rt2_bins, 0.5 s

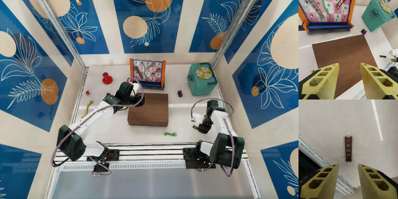R 157 -347 55, -1 -1 -100, 86 -51 0, 40. L 300 63 202, 47 -51 -72, -41 -85 33, 45. Camera -146 7 973, 50 0 -87, -2 -100 -1

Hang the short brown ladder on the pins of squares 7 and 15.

0 135 123 111 126 119 130 145 127 128 127 129 129 128 132
